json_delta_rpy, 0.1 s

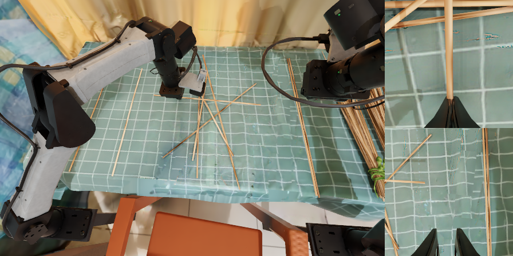R 312 -238 222, 45 -2 -89, -4 -100 1, 17. L 409 83 49, 5 -13 -99, -99 10 -6, 3. Camera 52 1 542, 43 5 -90, 6 -100 -3

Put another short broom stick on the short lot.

{"left": {"position": {"x": -0.3, "y": 0.1, "z": -0.1}, "rotation": {"roll": 0.1, "pitch": 0.2, "yaw": 0.0}, "grip": 0.00}}
